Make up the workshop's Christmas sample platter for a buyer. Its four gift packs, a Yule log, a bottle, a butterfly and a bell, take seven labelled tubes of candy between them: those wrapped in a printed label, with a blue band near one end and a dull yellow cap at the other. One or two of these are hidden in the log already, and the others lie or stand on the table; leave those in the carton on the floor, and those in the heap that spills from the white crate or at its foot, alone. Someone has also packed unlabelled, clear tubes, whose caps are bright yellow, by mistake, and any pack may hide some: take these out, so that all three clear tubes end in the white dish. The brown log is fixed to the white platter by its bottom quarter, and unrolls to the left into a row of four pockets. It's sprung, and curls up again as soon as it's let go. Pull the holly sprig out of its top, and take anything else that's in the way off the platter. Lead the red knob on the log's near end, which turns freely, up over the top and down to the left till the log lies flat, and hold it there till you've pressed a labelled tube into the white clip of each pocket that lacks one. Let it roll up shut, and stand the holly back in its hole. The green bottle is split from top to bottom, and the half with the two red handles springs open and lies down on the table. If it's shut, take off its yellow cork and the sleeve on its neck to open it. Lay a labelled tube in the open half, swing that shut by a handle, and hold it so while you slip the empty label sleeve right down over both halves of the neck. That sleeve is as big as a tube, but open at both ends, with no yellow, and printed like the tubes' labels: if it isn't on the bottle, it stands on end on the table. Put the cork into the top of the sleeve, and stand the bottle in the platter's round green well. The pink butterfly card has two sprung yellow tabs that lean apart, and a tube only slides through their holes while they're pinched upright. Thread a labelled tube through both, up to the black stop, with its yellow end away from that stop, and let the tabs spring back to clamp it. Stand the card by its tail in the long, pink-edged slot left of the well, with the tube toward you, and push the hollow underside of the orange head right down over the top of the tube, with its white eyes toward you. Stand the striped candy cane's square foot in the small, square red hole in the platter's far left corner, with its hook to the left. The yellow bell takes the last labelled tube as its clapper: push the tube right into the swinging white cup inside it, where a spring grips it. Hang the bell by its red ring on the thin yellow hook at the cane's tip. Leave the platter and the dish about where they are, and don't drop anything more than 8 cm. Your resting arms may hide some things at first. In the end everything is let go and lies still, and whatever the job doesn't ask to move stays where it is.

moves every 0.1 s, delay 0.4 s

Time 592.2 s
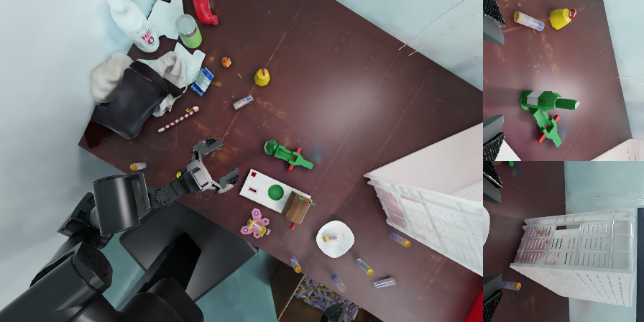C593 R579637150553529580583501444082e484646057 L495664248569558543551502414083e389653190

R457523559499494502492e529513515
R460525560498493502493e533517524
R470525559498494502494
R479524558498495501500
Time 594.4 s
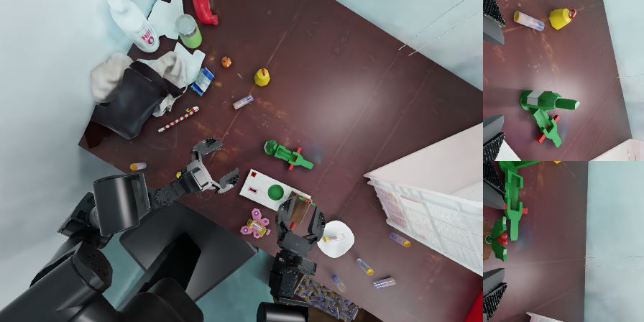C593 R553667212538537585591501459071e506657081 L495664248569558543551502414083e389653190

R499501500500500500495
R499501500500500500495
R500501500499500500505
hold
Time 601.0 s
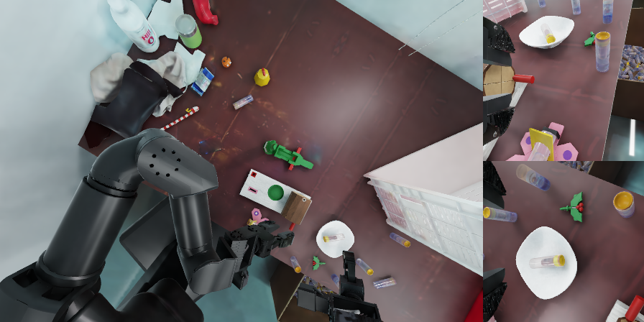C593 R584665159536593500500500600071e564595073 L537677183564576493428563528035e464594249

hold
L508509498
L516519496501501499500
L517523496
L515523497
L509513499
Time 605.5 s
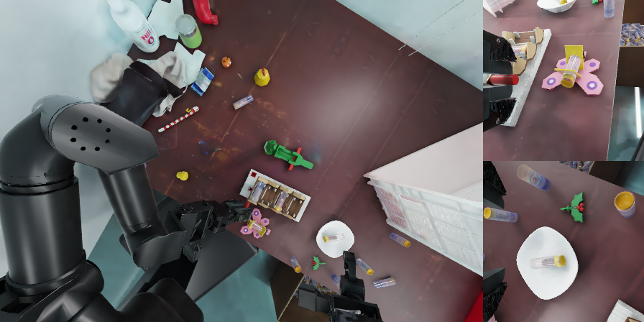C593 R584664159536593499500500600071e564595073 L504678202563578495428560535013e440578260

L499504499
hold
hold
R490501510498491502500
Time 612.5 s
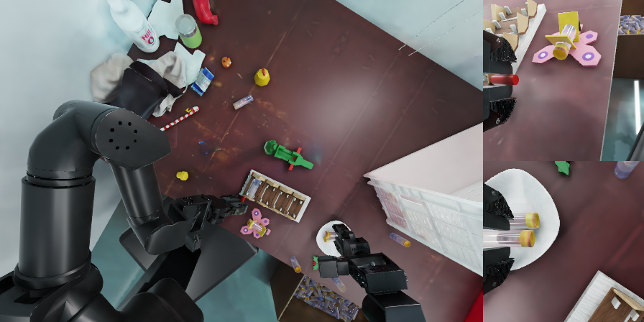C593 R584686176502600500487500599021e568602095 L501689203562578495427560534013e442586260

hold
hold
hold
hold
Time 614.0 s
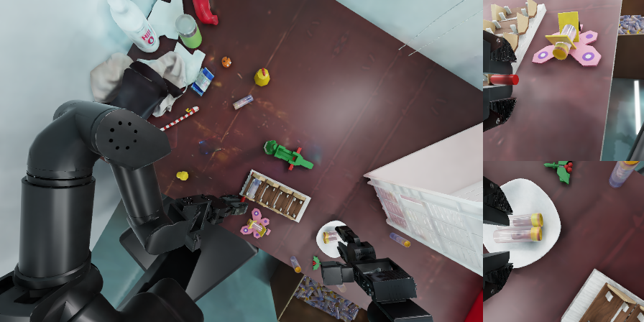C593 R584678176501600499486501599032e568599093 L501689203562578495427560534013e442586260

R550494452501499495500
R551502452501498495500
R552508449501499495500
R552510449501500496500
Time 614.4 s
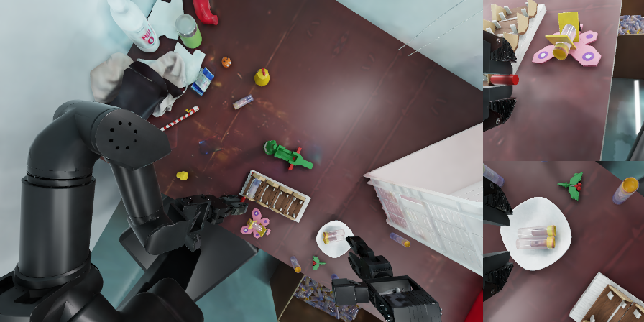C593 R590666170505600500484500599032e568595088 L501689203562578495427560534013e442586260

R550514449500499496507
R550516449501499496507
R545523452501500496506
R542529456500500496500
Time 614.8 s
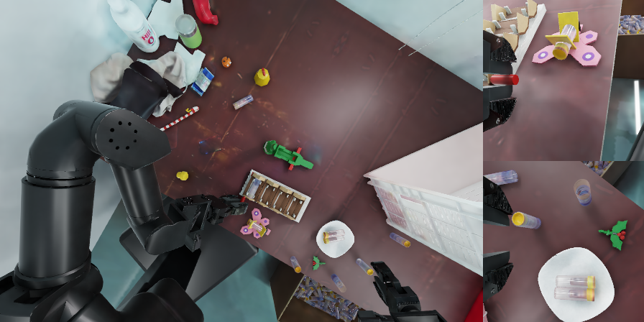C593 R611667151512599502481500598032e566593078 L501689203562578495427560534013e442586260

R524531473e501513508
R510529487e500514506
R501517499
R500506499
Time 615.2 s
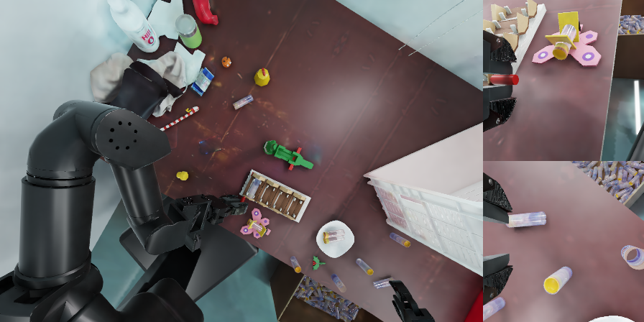C593 R628673134518598504478500598038e566593076 L501689203562578495427560534013e442586260

hold
hold
hold
hold
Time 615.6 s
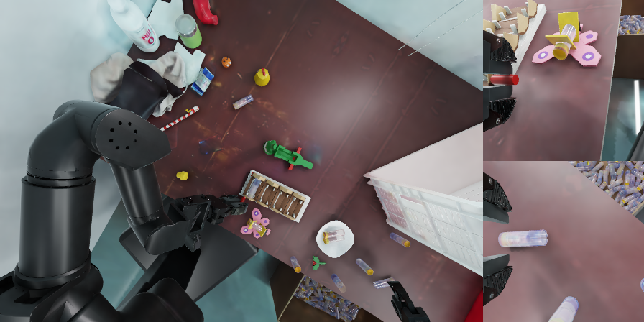C593 R635683126520598503478501598039e566597079 L501689203562578495427560534013e442586260

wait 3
R500511499501498499500
R500521499501496499500
R498525498500497500500
R499523500
R499514498
R499505498
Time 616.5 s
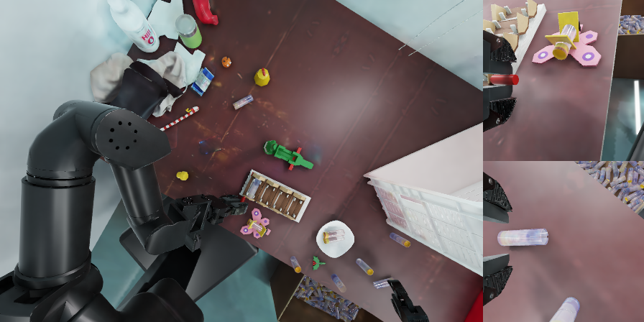C593 R636686126521598505476500597039e566597079 L501689203562578495427560534013e442586260

R500501499500500500472
R500500500500500500472
R500500499500500500477
R500500499499500500490
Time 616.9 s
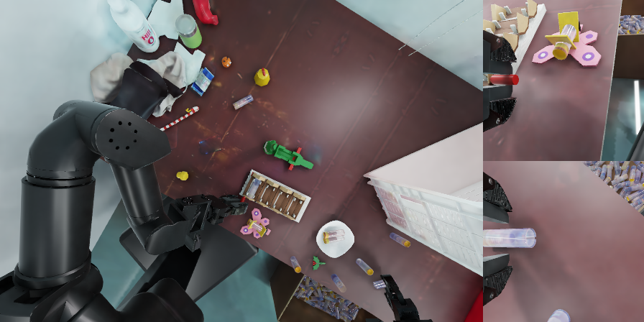C593 R635693126520598505474500597039e566600081 L501689203562578495427560534013e442586260

R500500499499500500490
R500500499500500500490
hold
hold
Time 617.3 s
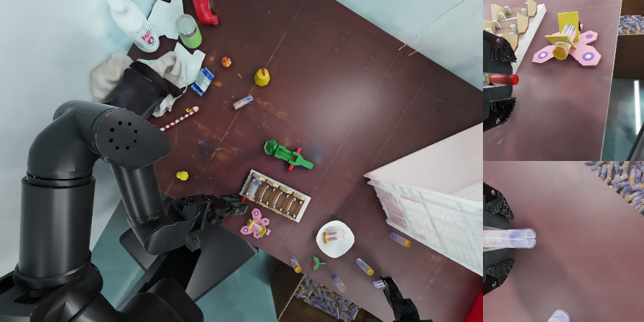C593 R635693126520598506474500597022e566600081 L501689203562578495427560534013e442586260

hold
hold
hold
hold
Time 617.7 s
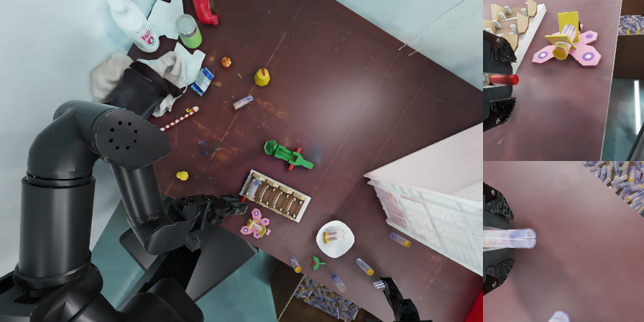C593 R635693126520598505475500597022e566600080 L501689203562578495427560534013e442586260

R499489501
R499478502
R493463509500496500490
R485455516499493501490
R471453528499491501490
R462455535499490501490
R454462539499488501490
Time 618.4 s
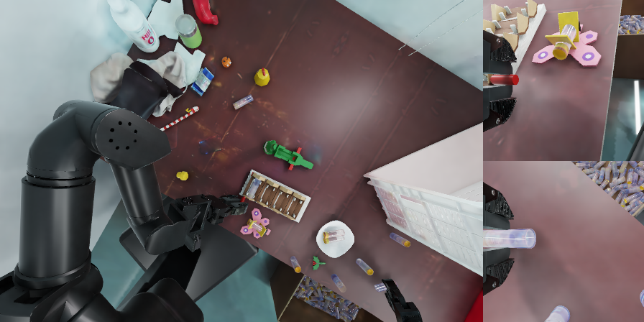C593 R634690126520598505474501597022e566598079 L501689203562578495427560534013e442586260

R453466540499488501490
R450472541499488502490
R449476542499489502490e503505510
R446481543498488501490e504507515
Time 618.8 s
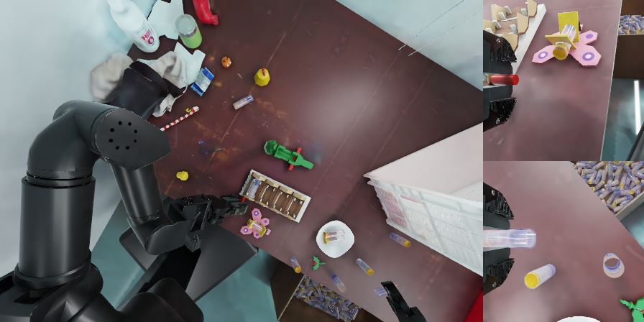C593 R623672134516599504464502593022e565594076 L501689203562578495427560534013e442586260

R445484544499488502490
R444487544499488502490
R446489543498489501490
R444493543498488502490
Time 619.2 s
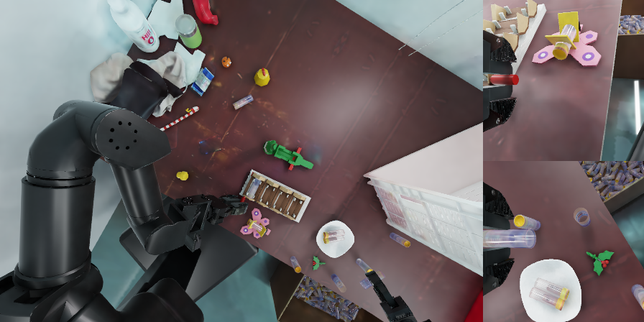C593 R603660150513599504450503587022e566593077 L501689203562578495427560534013e442586260

R444496543498488502490
R445500543498489502490
R444503543498489502490e500495547
R446508542498489502490e497493549
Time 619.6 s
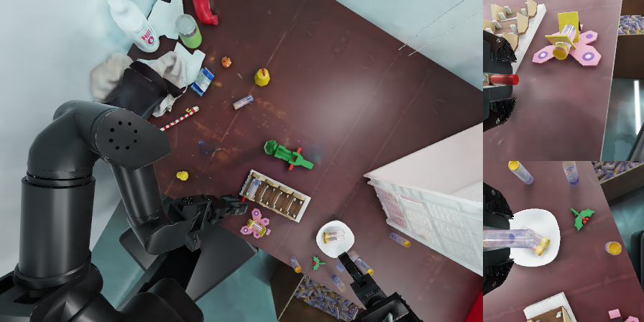C593 R577655170509600504435503576022e568595089 L501689203562578495427560534013e442586260

R448511541498488502490
R449518540498489502490
R450523540498490502490
R454532535498490502490e480504549
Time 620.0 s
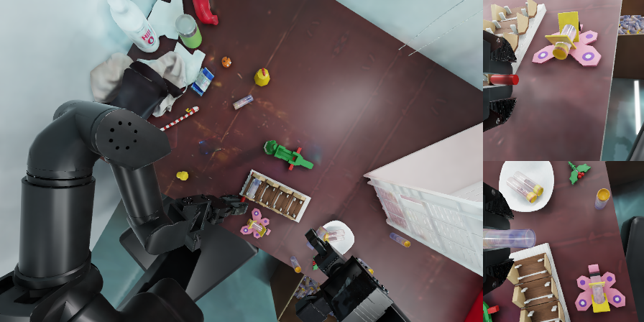C593 R554656187505600502424502565022e568596108 L501689203562578495427560534013e442586260

R460537531498490502490e478505545
R479533518497493501490
R490528509498496501490
R499517503
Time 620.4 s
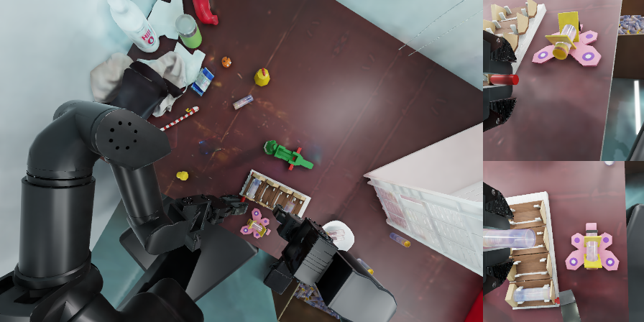C593 R535662202503600501415502553022e564597127 L501689203562578495427560534013e442586260

R498506500
hold
hold
R501500500499501501490
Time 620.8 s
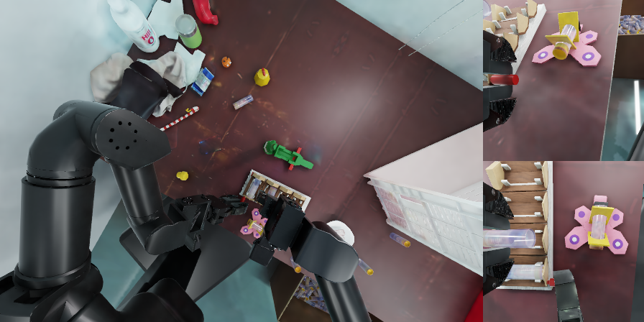C593 R523676211500600498409501542022e556600140 L501689203562578495427560534013e442586260

R501501499498501502490
R501504499
R500506499
R499508500
R500509500
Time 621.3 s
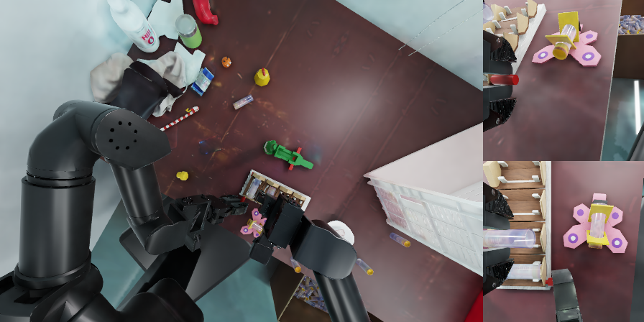C593 R523676211499600497410500543022e556601140 L501689203562578495427560534013e442586260

R501508501501500499490
R501505502
R499503501505500498490
R500504501508500496490
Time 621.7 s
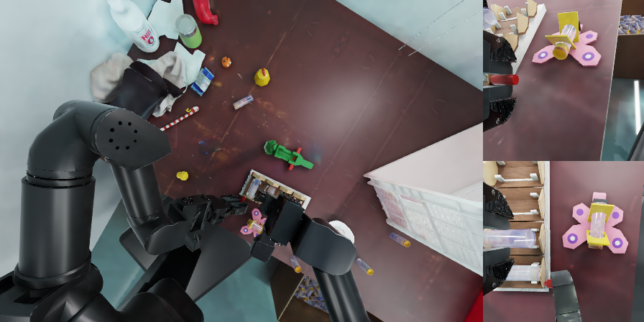C593 R523678210499600497410500543022e555602141 L501689203562578495427560534013e442586260

R499504501510500496490
R500503501510500496490
R500502500510501496490
R499502500509501496490
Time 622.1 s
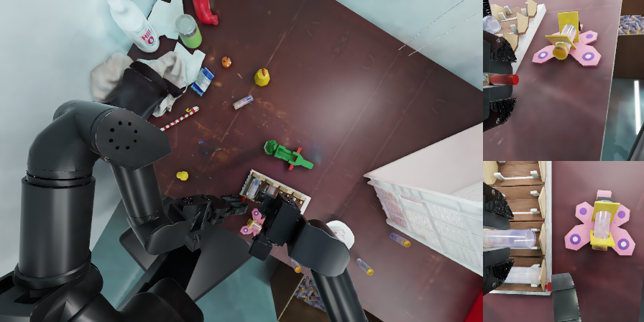C593 R523681211502600502410501543022e556604139 L501689203562578495427560534013e442586260

R499504500505500498490
R499506500
R500508500
R501508499
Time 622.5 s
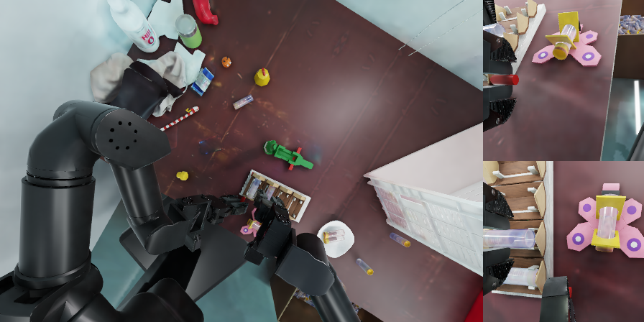C593 R523683211508599515410501543022e559607132 L501689203562578495427560534013e442586260

R501506499
R500506500
R500507500
R501508500
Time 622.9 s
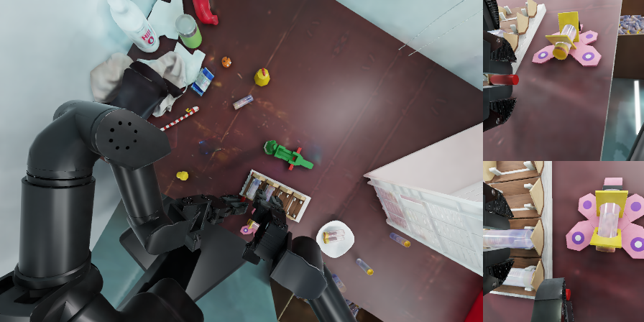C593 R523685211509598518410500543022e559609130 L501689203562578495427560534013e442586260

R501508500
R500505500
R500504500
R500504500
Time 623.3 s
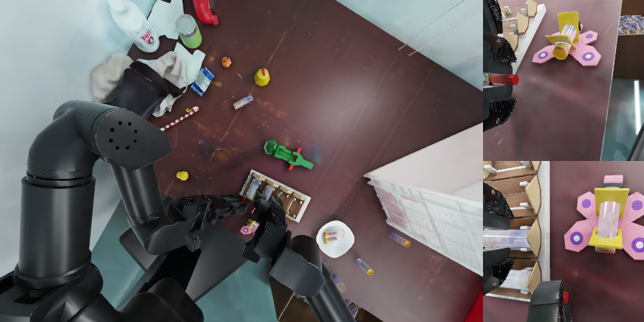C593 R523687211509598518410500543022e559610129 L501689203562578495427560534013e442586260

R500504500
R500504500
R500504500
R500504500
R500504500
R500504500500501500514
R500504500500501500510
R499502499500500500508
R499503498
R499503498
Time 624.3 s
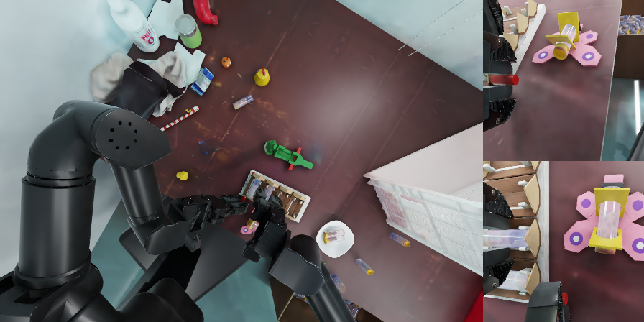C593 R523688211509598518410500543022e559610130 L501689203562578495427560534013e442586260

R499503498
R499503498
R499503498
R499503498
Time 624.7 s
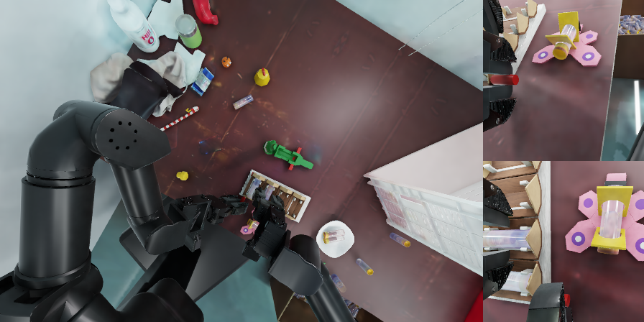C593 R524688211510598519410501543029e559610129 L501689203562578495427560534013e442586260

R499503498
R498503498
R499491498
R499480497
R501471500
R501468502
R503465498499504503500
R506463494498509507500
R517470477497519515500
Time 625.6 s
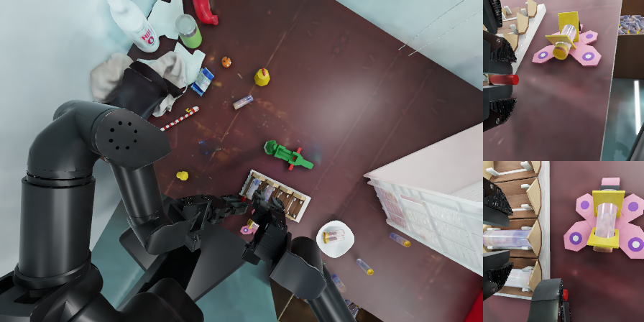C593 R523685210509598518410500543031e560609129 L501689203562578495427560534013e442586260

R524477460495526522500
R532490448493529525500
R532497445493529526500
R535504441492530526500
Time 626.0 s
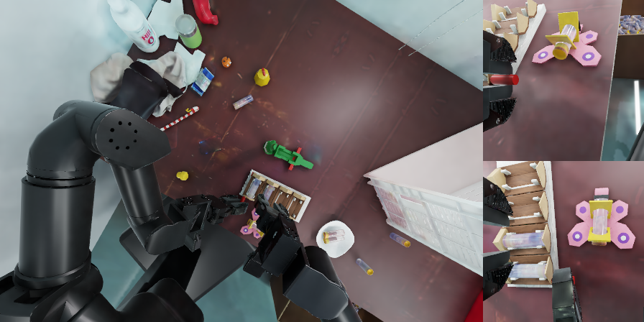C593 R524671207502599514415494552031e563604124 L501689203562578495427560534013e442586260

R537506441492530526500e491505431
R538508440492530526506e486504437
R537509439492531526506
R536510441492531526508
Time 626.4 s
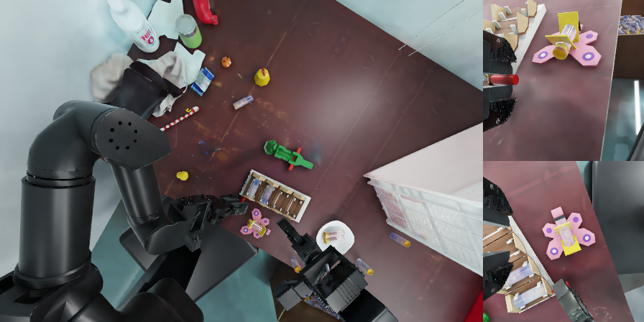C593 R536667186470595510448476582031e567603098 L501689203562578495427560534013e442586260

R534512443491530526505
R526516449491529525500
R518518455491528524500
R502519475493521518500
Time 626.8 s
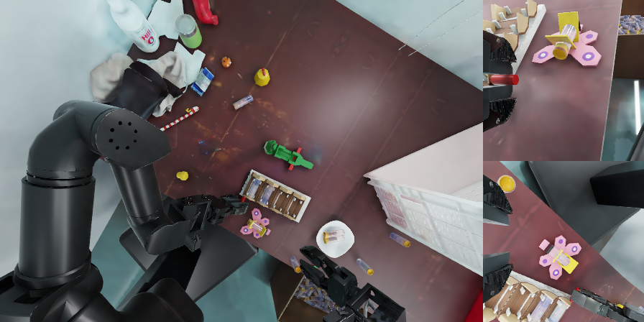C593 R550668162442579519498475597036e562603073 L501689203562578495427560534013e442586260

R491521490494515513500
R490511500498507507500
R496504498
hold
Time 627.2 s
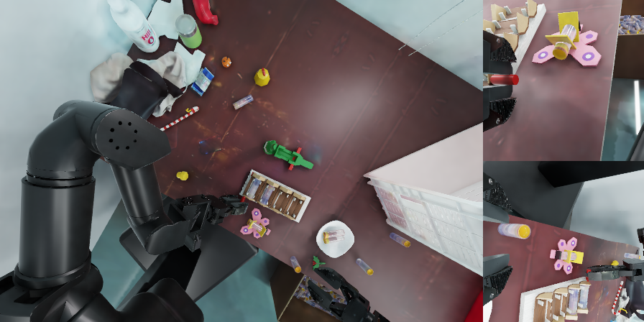C593 R559673145429559538542493591039e557603062 L501689203562578495427560534013e442586260

hold
R493508505
R485516509
R479518510
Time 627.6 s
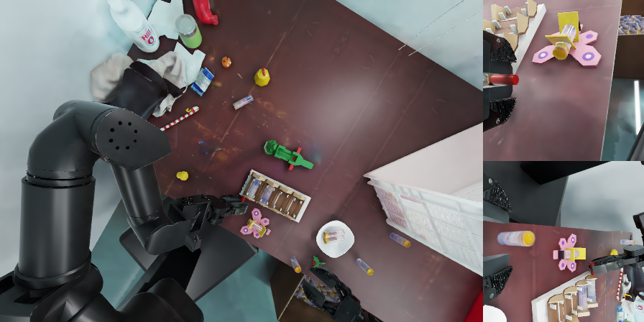C593 R557678143427554542550500586039e556604060 L501689203562578495427560534013e442586260

R480515510
R488508506
R495502501
R500500500500500500472
R500500500500500500472
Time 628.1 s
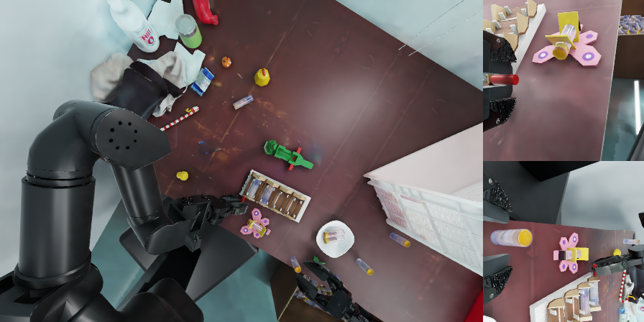C593 R551683146428555543551500586039e556605061 L501689203562578495427560534013e442586260

R500500500500500500477
R500500500500500500490
R500500500500500500490
R500500500500500500490
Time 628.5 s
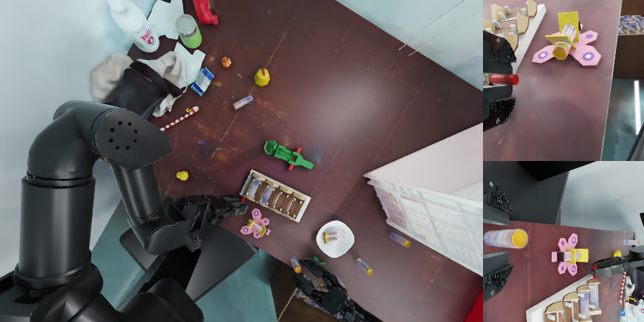C593 R549684147428554542550500586028e556606062 L501689203562578495427560534013e442586260

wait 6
R500489501
R500478501500499499490
R498469510504490490490
R496466520506482482490
R492471533509476476490
R491479540510474473490
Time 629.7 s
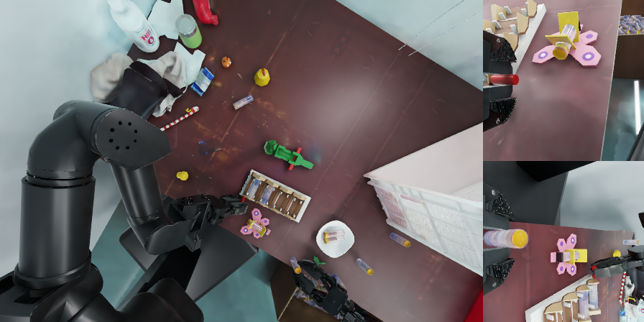C593 R549683147428554542551500586021e556605061 L501689203562578495427560534013e442586260

R487484545510473473490
R488487545509473473490
R488489545509473473490e512514539
R488490545509473473490e511515543
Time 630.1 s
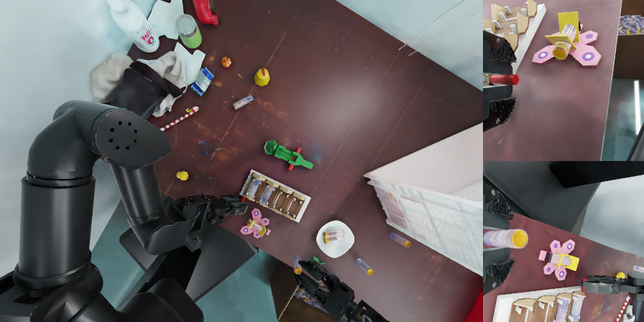C593 R548673153434568531529486595021e558601062 L501689203562578495427560534013e442586260

R487491546509473474490
R487493545509472473490
R488495543509473473490
R487498542508473473490
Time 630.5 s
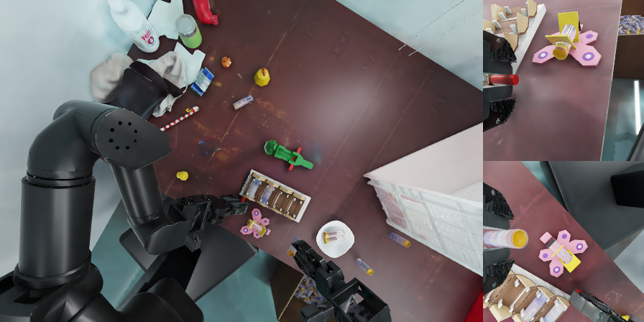C593 R543670172460590518476471593021e564605078 L501689203562578495427560534013e442586260

R488504538507474474490
R488509534507475476490
R492516521505481482490
R494521512503487488490
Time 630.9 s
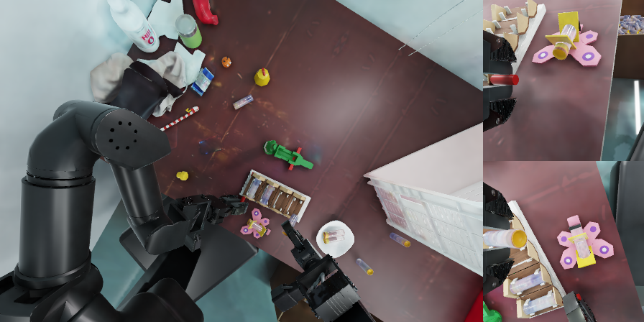C593 R538668191491597520433479571021e566608097 L501689203562578495427560534013e442586260

R498514504501494494490e495511505
R497506500e497508501
hold
hold
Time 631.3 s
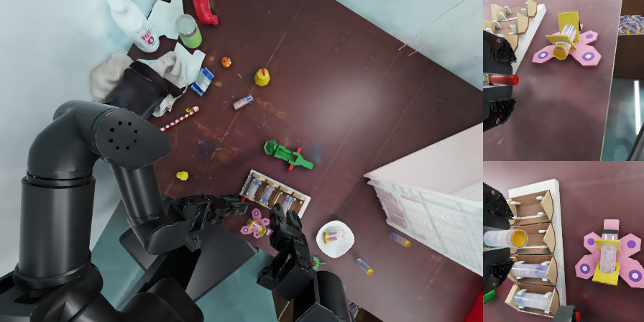C593 R535672202512595530412496547021e565610110 L501689203562578495427560534013e442586260

hold
hold
hold
hold
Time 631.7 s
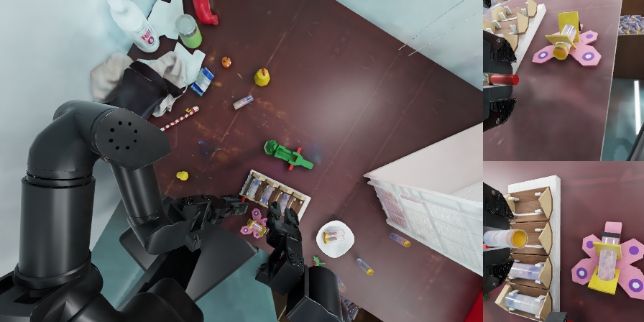C593 R534675203515594531409500542021e564613111 L501689203562578495427560534013e442586260

hold
R500503500
R500507500499500501490
R499510500
R499510500
R499508501501500500490
R500506502
R499505501505500498490
R500505501509500496490
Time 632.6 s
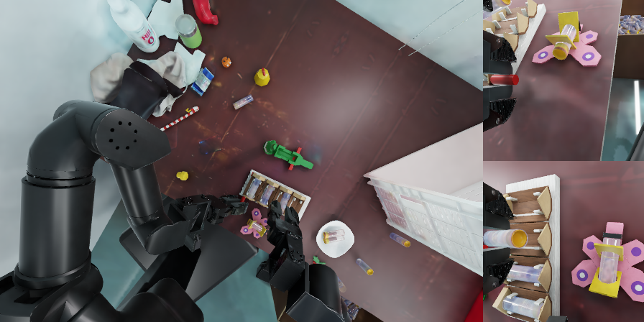C593 R535678204515594531409500543021e563613112 L501689203562578495427560534013e442586260

R500505500510500495490
R500504500510500496490
R500504499509501496490
R499503498508501496490
